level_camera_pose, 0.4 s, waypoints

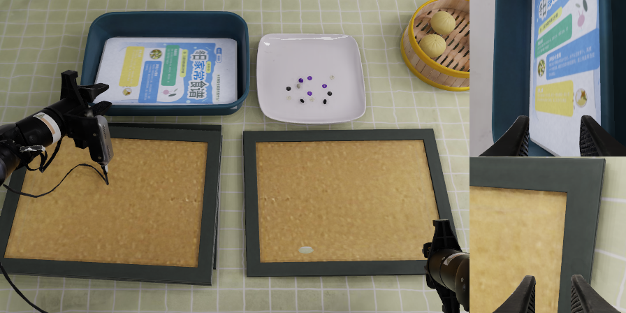R 342 791 165, 10 93 35, 8 34 -94, 20. L -250 744 463, 45 51 73, -1 83 -56, 29. Camera 866, 0 91 41, 100 0 0
R586698291510593535508534406020 L437686366545551573499583444029

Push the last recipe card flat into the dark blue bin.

L430682378526549583515583447030
